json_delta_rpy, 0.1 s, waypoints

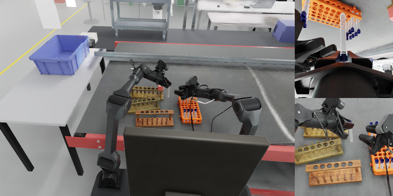R 424 -76 207, 59 75 -29, -79 62 0, 32. L 447 -14 243, 32 -74 -59, 91 42 -3, 14. Camera -548 135 927, 78 -2 -63, -2 -100 0

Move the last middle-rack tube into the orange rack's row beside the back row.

{"right": {"position": {"x": 6.4, "y": -2.5, "z": -7.0}, "rotation": {"roll": -0.6, "pitch": 1.0, "yaw": -2.4}}, "left": {"position": {"x": 13.2, "y": -14.0, "z": 3.2}, "rotation": {"roll": -0.6, "pitch": -2.1, "yaw": 2.4}, "grip": 0.10}}
